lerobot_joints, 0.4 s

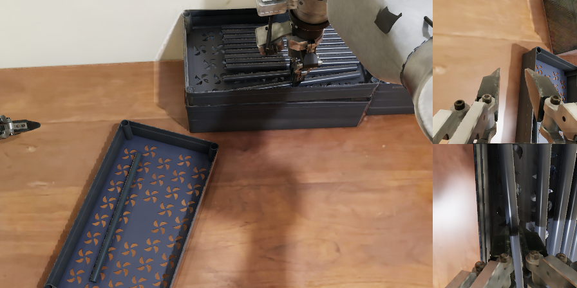R joints 47 78 -109 40 48 -7 -75, 677 -175 124, 3 0 -100, 99 16 3, 11. L joints -62 -26 115 -87 -129 30 15, 586 297 129, 50 -56 -67, -15 -81 57, 26. Camera 109 -17 880, 50 -1 -86, -2 -100 0
{"right_j1.pos": 47.4, "right_j2.pos": 77.9, "right_j3.pos": -108.9, "right_j4.pos": 40.0, "right_j5.pos": 48.1, "right_j6.pos": -6.6, "right_j7.pos": -75.4, "right_grip.pos": 12, "left_j1.pos": -61.9, "left_j2.pos": -26.0, "left_j3.pos": 115.1, "left_j4.pos": -87.4, "left_j5.pos": -129.3, "left_j6.pos": 29.6, "left_j7.pos": 14.7, "left_grip.pos": 30}

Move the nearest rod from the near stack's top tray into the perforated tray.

{"right_j1.pos": 55.4, "right_j2.pos": 73.6, "right_j3.pos": -107.9, "right_j4.pos": 50.1, "right_j5.pos": 47.5, "right_j6.pos": -10.1, "right_j7.pos": -71.4, "right_grip.pos": 0, "left_j1.pos": -63.9, "left_j2.pos": -27.0, "left_j3.pos": 118.8, "left_j4.pos": -87.0, "left_j5.pos": -130.8, "left_j6.pos": 27.6, "left_j7.pos": 16.0, "left_grip.pos": 30}
